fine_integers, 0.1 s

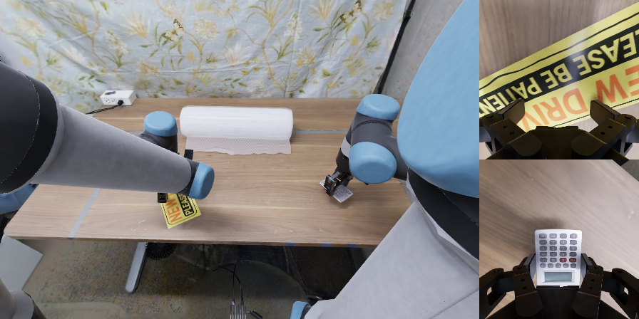R 449 -278 58, -1 0 -100, -55 84 1, 53. L 480 268 4, 2 20 -98, -100 -5 -3, 85. Camera 44 6 627, 67 2 -74, 2 -100 -2
44896,-27787,5760,8992,-30039,-70,5252,47990,26757,358,-21579,20495,1876,8494

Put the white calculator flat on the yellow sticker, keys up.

45789,-27475,6082,8968,-30070,-49,3001,47668,21987,255,-21578,20575,1901,8493
